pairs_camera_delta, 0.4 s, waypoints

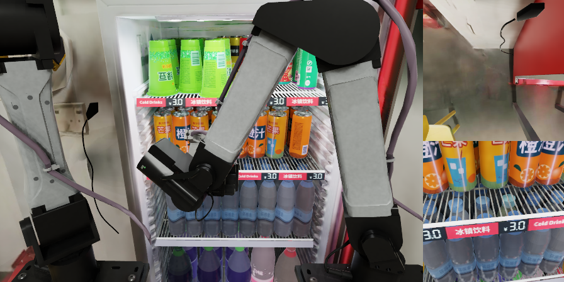R -10 67 637, 17 -13 98, 99 4 -16, 93. L -383 -161 573, -1 63 78, 100 1 1, 94. Camera 371, -1 -93 -38

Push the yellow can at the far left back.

R: position x=+3 y=+2 z=-5 rotation rx=+0.5 ry=-0.4 rz=+0.1 grip=+1 | L: position x=+0 y=+0 z=+0 rotation rx=+0.1 ry=+0.0 rz=+0.0
